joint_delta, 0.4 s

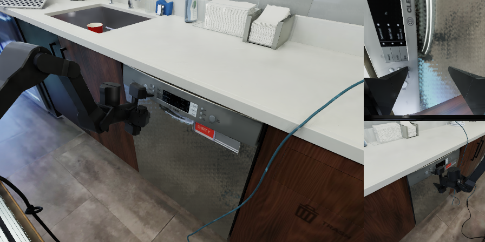R joints 16 155 75 62 15 96, 574 115 -151, 95 0 -31, -31 1 -95, 86. Camera 122 -410 332, 60 49 -63, 64 -77 1

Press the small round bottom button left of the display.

R512461393565504503500
